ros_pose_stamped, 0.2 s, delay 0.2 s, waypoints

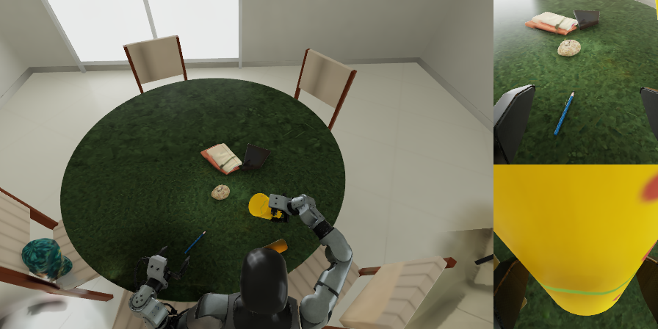R 370 -36 172, 22 57 -79, 98 -11 19, 74. L 152 292 220, 92 -30 -27, -31 -95 2, 82. Camera -93 56 1030, 63 3 -78, 8 -100 2
right_pose: {position: {x: 0.3701, y: -0.0360, z: 0.1724}, orientation: {x: -0.686, y: -0.652, z: -0.292, w: 0.139}}
right_gripper: {position: 0.0735}
left_pose: {position: {x: 0.1521, y: 0.2924, z: 0.2199}, orientation: {x: 0.787, y: -0.118, z: 0.598, w: 0.100}}
left_gripper: {position: 0.0817}

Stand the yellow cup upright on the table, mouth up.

right_pose: {position: {x: 0.3729, y: 0.0038, z: 0.1334}, orientation: {x: -0.698, y: -0.551, z: -0.371, w: 0.267}}
right_gripper: {position: 0.0326}
left_pose: {position: {x: 0.1521, y: 0.2924, z: 0.2200}, orientation: {x: 0.787, y: -0.118, z: 0.598, w: 0.100}}
